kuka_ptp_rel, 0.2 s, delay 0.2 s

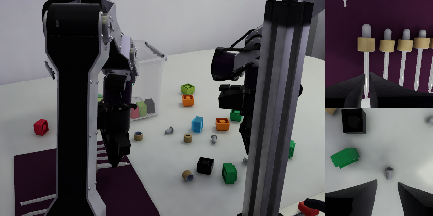R joints 34 90 46 -45 0 -12, 196 -162 49, -1 0 -100, 71 -70 -1, 28. L joints -31 114 73 -51 -6 -113, 299 124 36, 2 11 -99, 99 -16 0, 5. Camera -355 355 518, 79 -42 -46, -47 -88 0

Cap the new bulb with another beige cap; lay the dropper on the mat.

R: GRIP(27.5)
L: PTP_REL {A1 0.05, A2 0.35, A3 -0.82, A4 1.54, A5 0.14, A6 -0.67}
L: GRIP(0.0)
